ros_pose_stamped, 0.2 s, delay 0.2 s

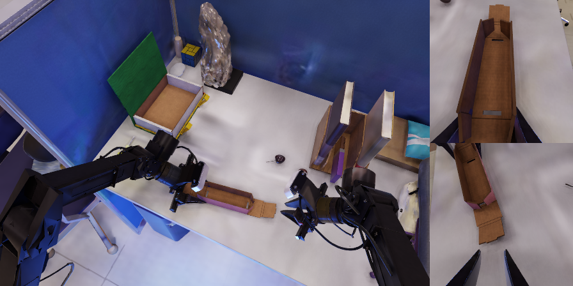R 423 -202 55, 11 68 -73, 92 -35 -19, 28. L 429 19 10, -1 -82 -58, -100 2 0, 49. Camera 166 -77 747, 50 13 -86, 24 -97 0
right_pose: {position: {x: 0.4227, y: -0.2016, z: 0.0555}, orientation: {x: -0.785, y: -0.499, z: -0.243, w: 0.276}}
right_gripper: {position: 0.0277}
left_pose: {position: {x: 0.4288, y: 0.0194, z: 0.0100}, orientation: {x: 0.623, y: -0.633, z: 0.322, w: 0.328}}
left_gripper: {position: 0.0490}

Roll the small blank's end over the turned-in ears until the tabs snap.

right_pose: {position: {x: 0.4202, y: -0.1970, z: 0.0218}, orientation: {x: -0.842, y: -0.368, z: -0.230, w: 0.320}}
right_gripper: {position: 0.0266}
left_gripper: {position: 0.0391}
